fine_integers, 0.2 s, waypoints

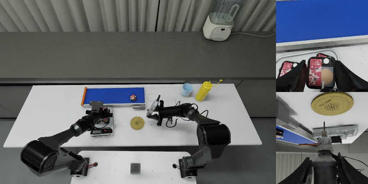R 266 -87 129, 15 84 -51, -98 18 0, 33. L 300 200 107, 70 -9 -71, -12 -99 1, 36. Camera -133 -25 933, 57 1 -82, 1 -100 0
26639,-8711,12910,-14232,17088,8091,3274,29997,20038,10684,28477,-1689,11735,3640

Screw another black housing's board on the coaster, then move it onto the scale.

26688,-8620,12963,-14286,17083,8119,802,30737,23133,10097,28973,-612,12057,2496
